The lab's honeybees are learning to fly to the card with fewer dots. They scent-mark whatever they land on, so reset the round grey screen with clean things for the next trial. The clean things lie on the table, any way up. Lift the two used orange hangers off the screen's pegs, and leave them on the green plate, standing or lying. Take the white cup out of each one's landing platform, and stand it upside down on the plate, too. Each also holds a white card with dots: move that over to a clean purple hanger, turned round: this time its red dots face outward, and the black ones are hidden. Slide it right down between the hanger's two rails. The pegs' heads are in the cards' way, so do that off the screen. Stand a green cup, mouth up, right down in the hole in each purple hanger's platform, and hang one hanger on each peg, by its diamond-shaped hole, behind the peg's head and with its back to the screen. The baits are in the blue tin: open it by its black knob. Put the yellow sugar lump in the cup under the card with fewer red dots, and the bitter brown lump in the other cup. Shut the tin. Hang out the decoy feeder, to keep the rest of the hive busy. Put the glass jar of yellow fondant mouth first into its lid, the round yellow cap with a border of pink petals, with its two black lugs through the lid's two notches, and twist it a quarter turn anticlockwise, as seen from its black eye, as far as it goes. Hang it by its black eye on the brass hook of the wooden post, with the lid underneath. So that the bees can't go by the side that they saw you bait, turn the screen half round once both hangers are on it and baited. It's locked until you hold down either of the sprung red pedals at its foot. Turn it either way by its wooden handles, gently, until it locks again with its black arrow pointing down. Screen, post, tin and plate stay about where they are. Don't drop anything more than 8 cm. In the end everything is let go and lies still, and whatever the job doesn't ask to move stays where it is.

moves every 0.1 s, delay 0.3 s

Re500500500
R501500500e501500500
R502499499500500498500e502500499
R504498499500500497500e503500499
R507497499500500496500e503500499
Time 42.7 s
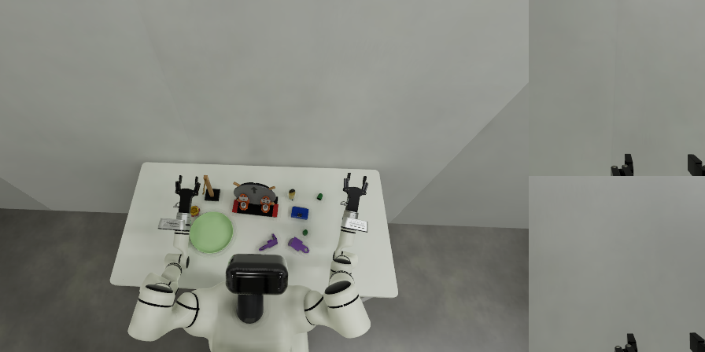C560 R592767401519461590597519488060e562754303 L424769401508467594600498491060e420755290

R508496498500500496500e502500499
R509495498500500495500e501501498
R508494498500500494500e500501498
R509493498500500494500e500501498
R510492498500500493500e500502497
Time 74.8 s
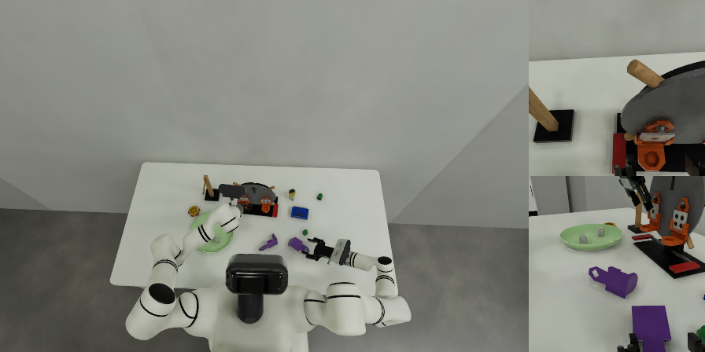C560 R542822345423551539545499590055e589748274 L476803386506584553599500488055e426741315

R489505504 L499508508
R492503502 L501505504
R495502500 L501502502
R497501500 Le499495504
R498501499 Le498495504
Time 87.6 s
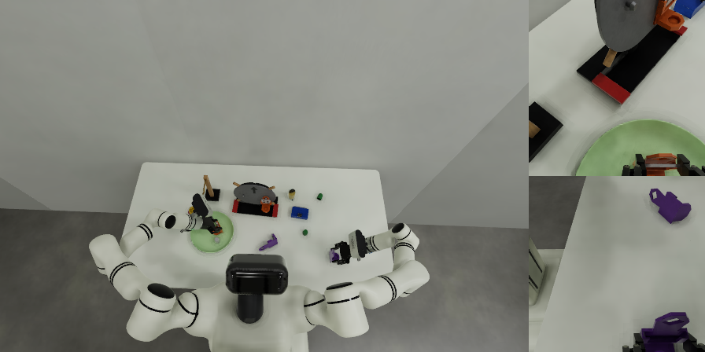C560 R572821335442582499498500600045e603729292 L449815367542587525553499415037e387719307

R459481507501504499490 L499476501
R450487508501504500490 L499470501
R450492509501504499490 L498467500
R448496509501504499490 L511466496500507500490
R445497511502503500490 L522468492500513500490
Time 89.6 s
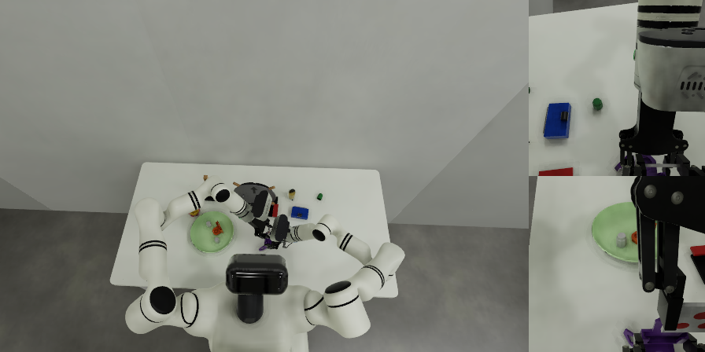C560 R503810348444582514523499597045e591735306 L504789349548587488476500403037e420709332

L500511499
L501505499
L501502499
L501501500
hold
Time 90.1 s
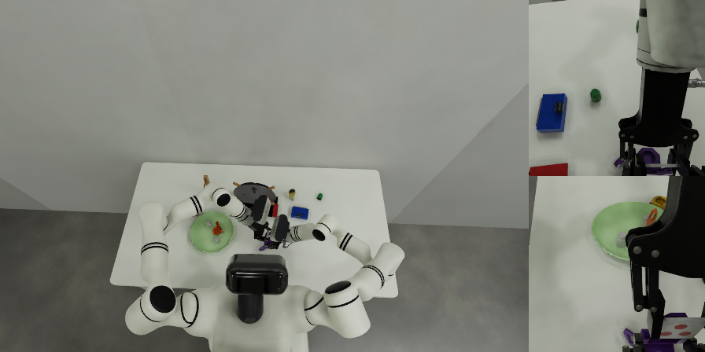C560 R503810348444582514523499597045e591735306 L503796349547587488477499403037e420714331

hold
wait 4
L498504499502500503507
L497507499504500506500
L498506500504501505500
L500504502
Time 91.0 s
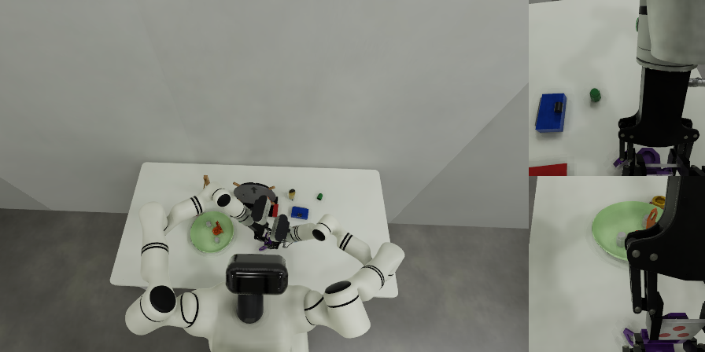C560 R503810348444582514523499597045e591735306 L503797348546588489477500403037e420714331

L500504501
L500505500
L500507500
L500508500
L500508500
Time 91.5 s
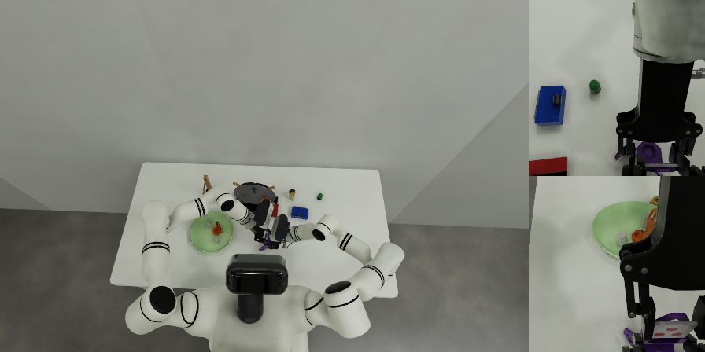C560 R503810348444582514523499597045e591735306 L503799348543590492476502403037e422714331

L500508500
L500505500
hold
hold
hold
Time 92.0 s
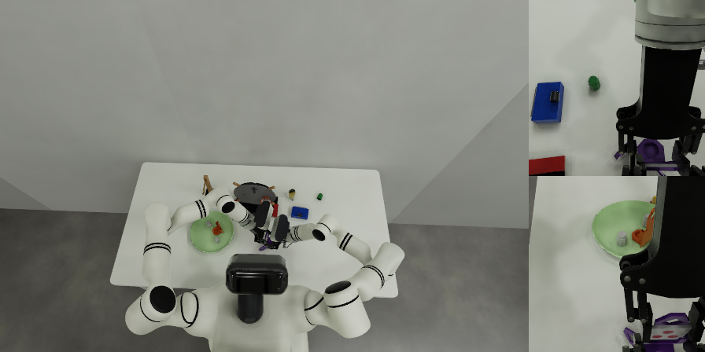C560 R503810348444582514523499597045e591735306 L503803348542590492476502403037e422715331

L500500500500500500519
L500500500500500500519
L499498500500500500514
L499496500
L491481502
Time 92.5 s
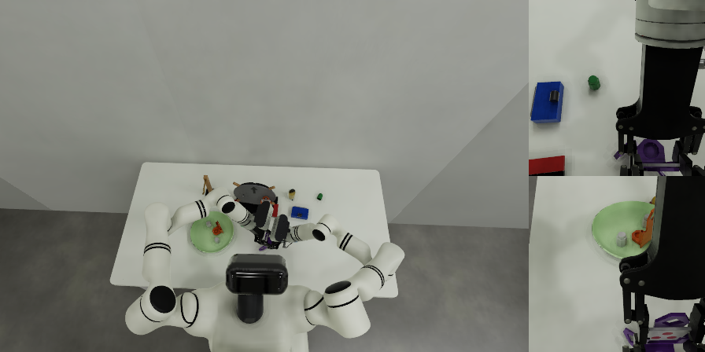C560 R503810348444582514523499597045e591735306 L503803348542590492476502403053e422715331

L483466504
R494500507500508500490 L473468506
R488499515500517500490 L466477504
R477499523501526500490 L454489500
R471499528501532500490 L447495499
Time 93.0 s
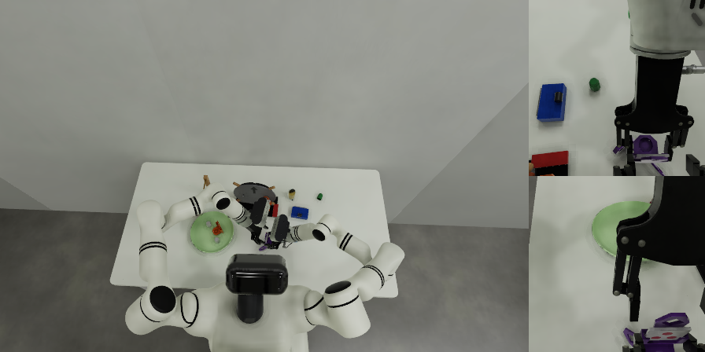C560 R503810350445582516528500596045e588737305 L498793349543590491476502403056e415711330

R465497528502534501490 L442501498
R464497527501534501490 L444503498
R463497527500534501490e425516511 L444505497
R463497527500535500490e422501517 L444505497
R469495522502525499490 L455504498
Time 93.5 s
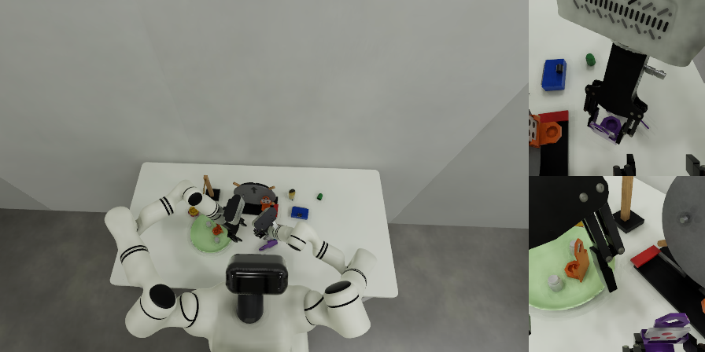C560 R492810365464582545577499563045e568749306 L473791349543590492475503403056e399707322

R475495515501517500490 L466503498
R484499514500517500490 L472502498
R486497518501517499490e464463532 L471503498
R486496521501518498490e456454529 L469503498
R488493527502520498490 L466502498
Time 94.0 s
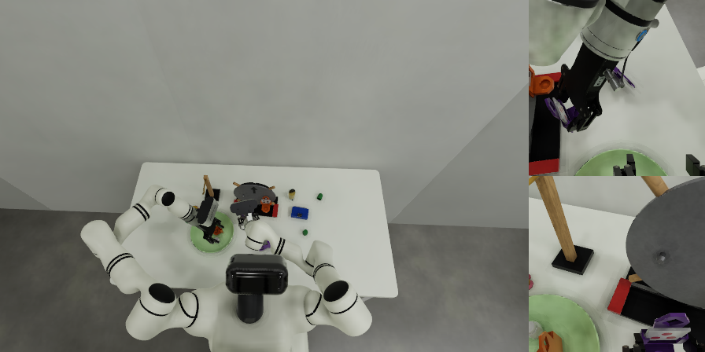C560 R480809376489582556598501518045e538746313 L452793348543590492475503403056e388706313

R491492522502514499490 L473501499
R492493515502508500490 L482500499
R498498507501505499490 L492499499
R498496504 L496499500
R498498501 L499499500
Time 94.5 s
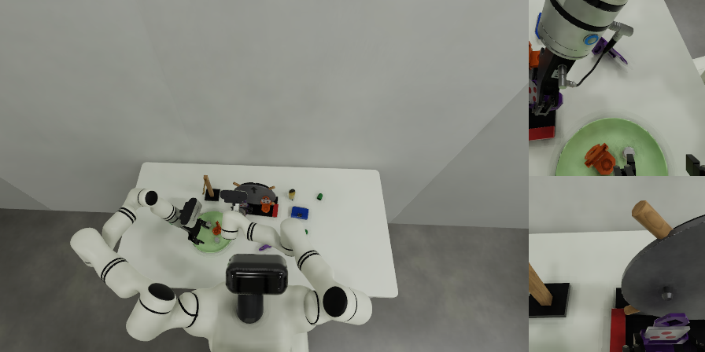C560 R477809385507582557599499489045e520728323 L440794348543590492476502403056e384706308

R502499502
R502499502
R502499502
R502499502
hold
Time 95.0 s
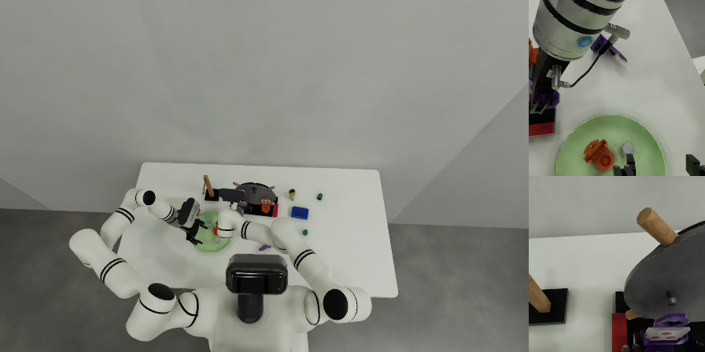C560 R476809386507582557599499488045e516724323 L439794348543590492476502403056e383706307

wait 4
R501500505
R501500509
R500500509
R498500506
R498501505
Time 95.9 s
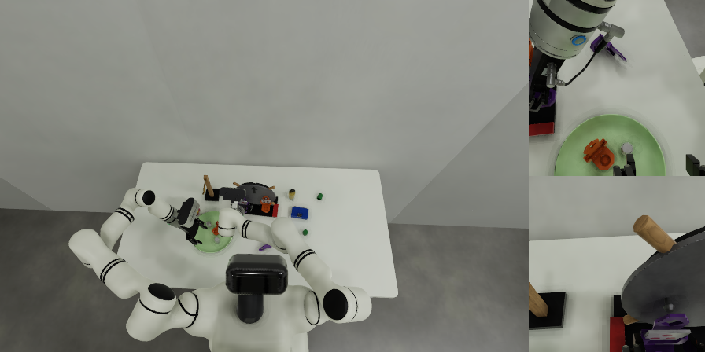C560 R477808389508581557599498488045e516723323 L439794348543590492476502403056e383706307

R499501505
R498501503
R498501501
R498503499e501501500
R498505499e500501500
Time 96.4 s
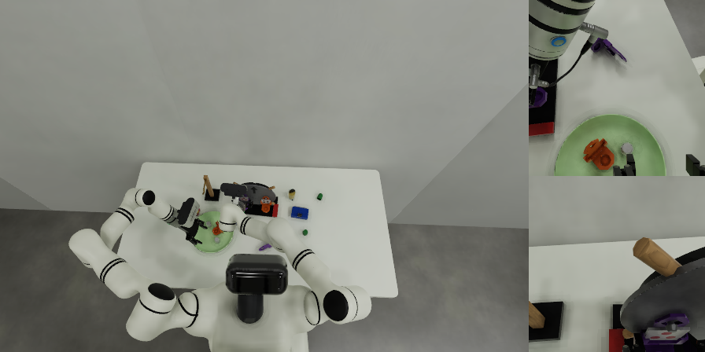C560 R477808392508582557599499488045e514721322 L439794348543590492476502403056e383706307

R499504499
R499502499
hold
Re504504501
Re505506501
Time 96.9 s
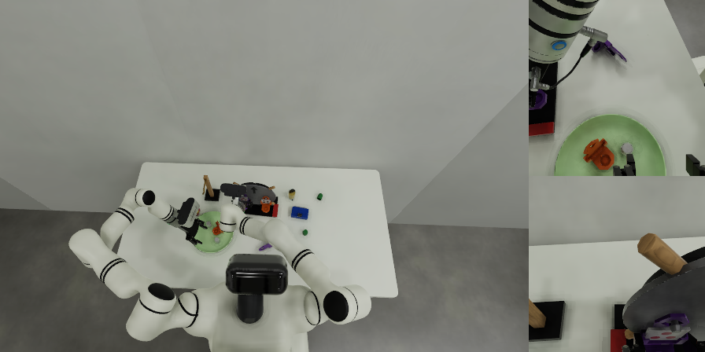C560 R477809392508581558599499489045e513720322 L439794348543590492476502403056e383706307

Re505506501
Re505506501
Re505506501
Re505506501
Re505506501
Re505506501
Re505506501
Re505506501
R500501499499500501514 L508504490499496498495
R500501499499500501510 L516508481497491496495
R500500498499500500509 L528516471496486493494
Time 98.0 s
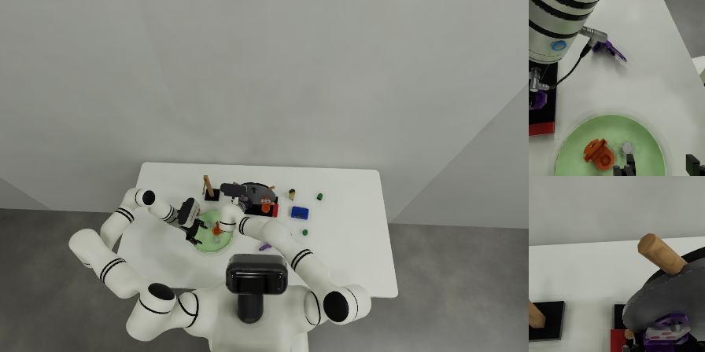C560 R477809392508581558599499488045e512720322 L439794348543590492476502403056e383707306

R499497497 L538521468496482491494
R498485489 L546524468495482490494
R497473482 L549524475495482490494
R503472486498489500500 L552525484495482490494
R506477488495480499500 L554526489495482490494
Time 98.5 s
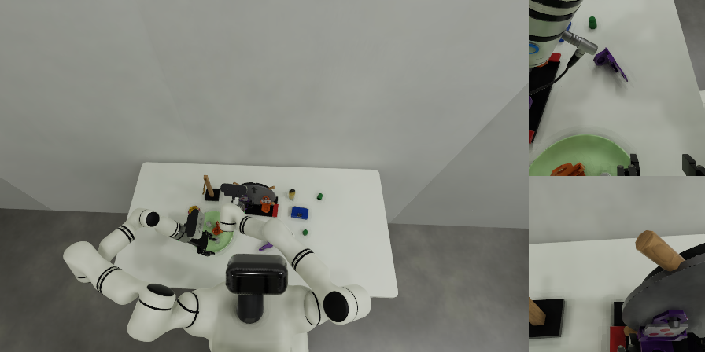C560 R476808388507583556599499488055e516717325 L454801335554584498503496400046e380713298

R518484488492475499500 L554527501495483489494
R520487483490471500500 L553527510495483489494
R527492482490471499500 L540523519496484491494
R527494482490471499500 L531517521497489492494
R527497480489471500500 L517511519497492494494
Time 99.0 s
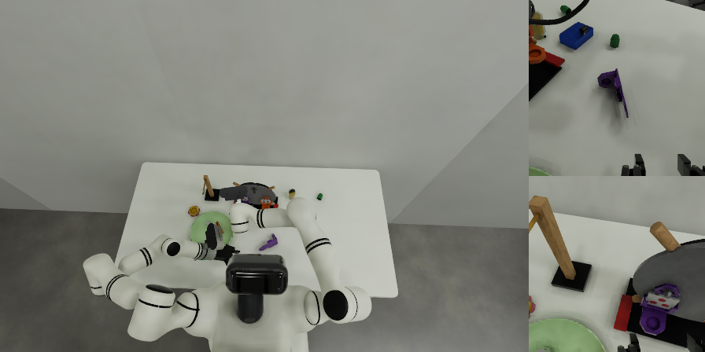C560 R478799377488589545596498528055e535706335 L479815333566574511534483408037e386729294

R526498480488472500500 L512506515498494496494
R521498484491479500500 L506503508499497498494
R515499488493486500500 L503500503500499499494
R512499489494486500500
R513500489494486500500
